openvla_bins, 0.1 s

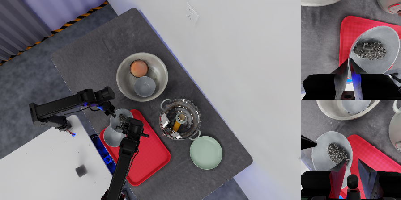R -95 143 1082, -7 -25 96, 94 30 15, 25. L -213 68 1138, 34 41 85, 62 58 -53, 4. Camera 1300, -1 -22 -98

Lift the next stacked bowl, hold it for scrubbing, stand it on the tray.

128 128 127 128 128 127 75 128 128 128 129 128 128 0
